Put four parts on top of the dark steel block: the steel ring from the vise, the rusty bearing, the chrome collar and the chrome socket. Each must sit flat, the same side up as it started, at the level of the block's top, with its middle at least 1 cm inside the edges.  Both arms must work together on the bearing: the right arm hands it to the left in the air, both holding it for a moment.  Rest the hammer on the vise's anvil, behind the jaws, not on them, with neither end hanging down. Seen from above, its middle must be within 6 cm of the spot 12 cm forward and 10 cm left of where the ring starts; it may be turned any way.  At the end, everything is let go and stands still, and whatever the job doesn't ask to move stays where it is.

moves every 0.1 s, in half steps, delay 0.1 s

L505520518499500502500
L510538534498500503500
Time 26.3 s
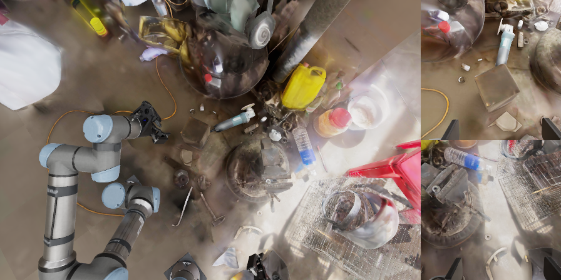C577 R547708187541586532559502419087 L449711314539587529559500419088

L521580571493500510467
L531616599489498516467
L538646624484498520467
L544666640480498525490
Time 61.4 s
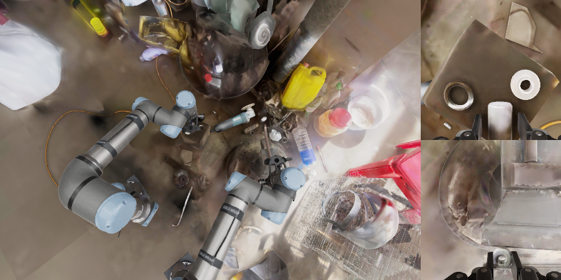C577 R564758258500600500600500509023 L472779338500600500400500490043

R412458563 L439402538
R371482595 L394406568
R341502616 L357414591
R324522628 L330432608
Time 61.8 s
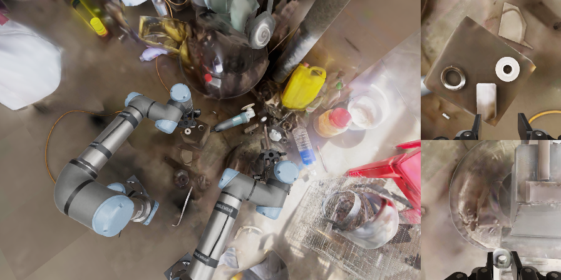C577 R553754266500600500600500509023 L464768344500600500400500490043

R312534635 L314444617
R308546637 L305456623
R305552637 L301464625
R304554639 L300472627
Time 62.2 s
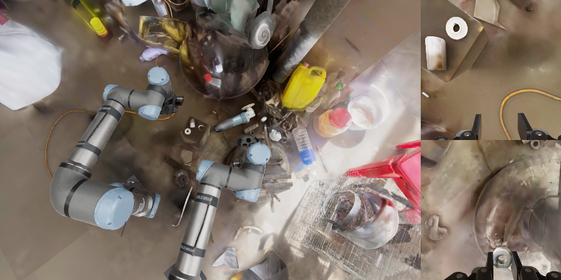C577 R530757282501600500600499509023 L442762358500600500400500490043

R306554640 L297478627
R304554642 L297484627
R304556642 L296486629
R306564640 L300488627
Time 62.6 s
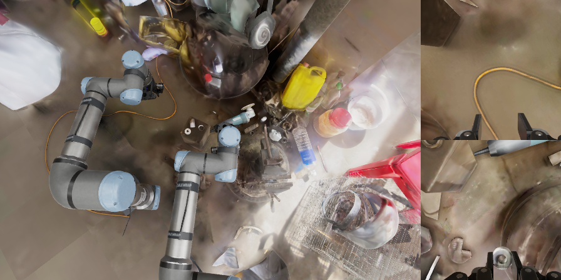C577 R507764299501600500600499509023 L418759374500600500400500490043

R307570639 L301490625
R331582621 L328494607
R352592604 L354496591
R396586574 L399498561
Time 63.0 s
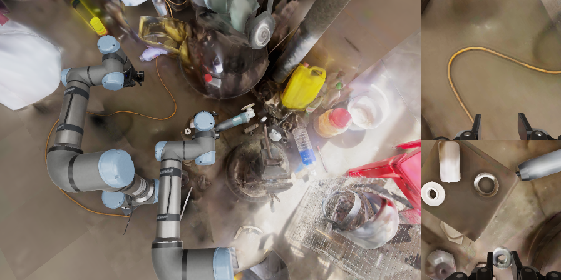C577 R486772315501600500600499509023 L396758388500600500400500490043

R434578547 L437500539
R463556525 L466500520
R481536514 L483500510
R491522506 L495500504
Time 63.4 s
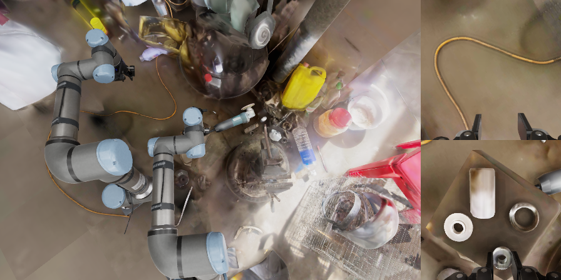C577 R478780321501600500600499509023 L388758393500600500400500490043

R495512504
R497508501 L505500496
R497506501 L508502496
R497504501 L508502496
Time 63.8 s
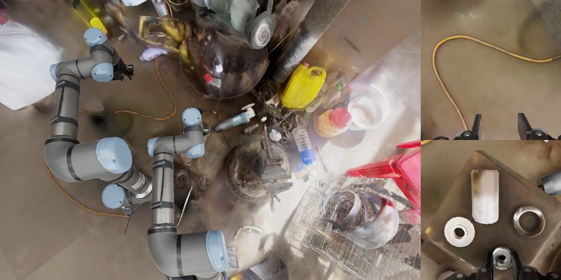C577 R478782321501600500600499509023 L387758394500600500400500490043

R497504501 L508502496
R497504501 L508502496
R497504501 L508502496
L508500496
L505500496
L504498498
L501496498
hold
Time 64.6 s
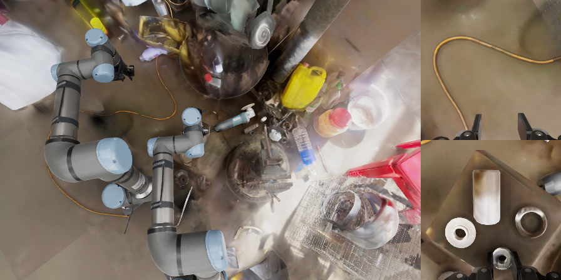C577 R477782321501600500600499509023 L388758393500600500400500490043

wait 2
R501500498500500500516
R501500498500500500516
R501500498500500500516
R501500498500500500516
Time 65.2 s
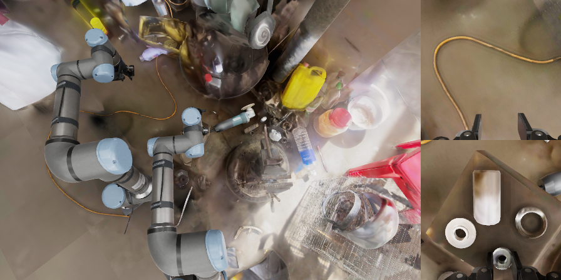C577 R477782321501600500600499509026 L388758393500600500400500490043

R501474498500500500512
R500448500
R500398500
R502354501
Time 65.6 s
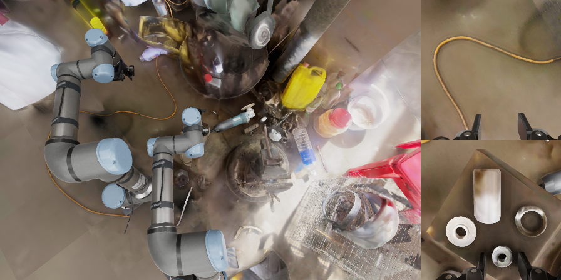C577 R477779321501600499600499509039 L388758393500600500400500490043

R502346501
R500352500
R501390498
R501426498
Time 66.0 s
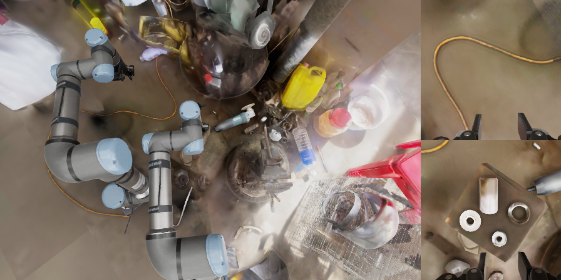C577 R477762321501600499600499509039 L388758393500600500400500490043

R501456498
R500476500
R500486500
R500490500
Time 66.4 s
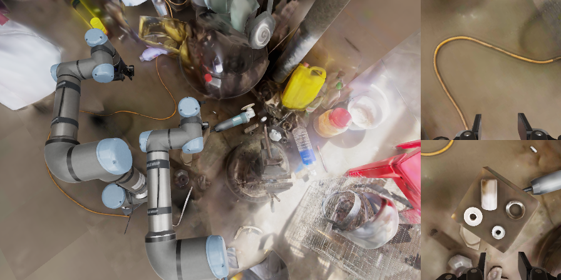C577 R477758321501600500600499509039 L388758393500600500400500490043

R500494500
hold
hold
hold
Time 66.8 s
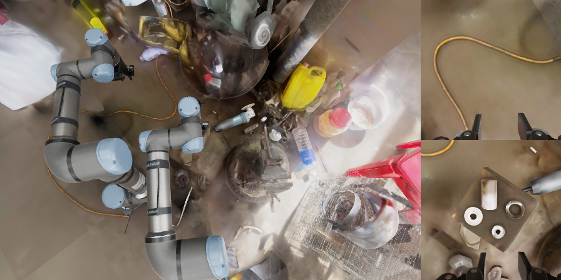C577 R477757321501600500600499509039 L388758393500600500400500490043

hold
hold
hold
hold
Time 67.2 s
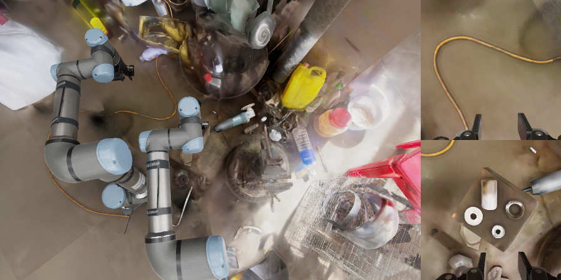C577 R477757321501600500600499509039 L388758393500600500400500490043

hold
hold
hold
hold
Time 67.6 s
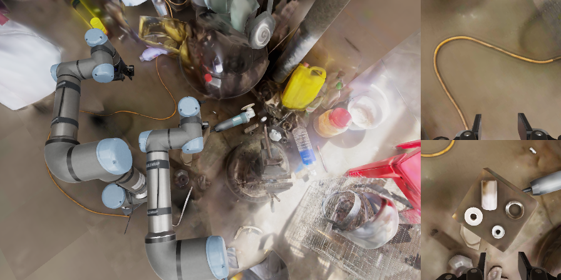C577 R477757321501600500600499509039 L388757393500600500400500490043

hold
hold
hold
hold
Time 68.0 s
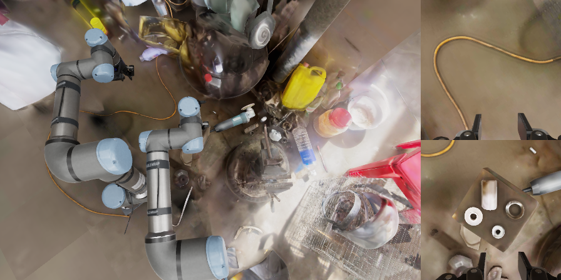C577 R477757321501600500600499509039 L388757393500600500400500490043

done
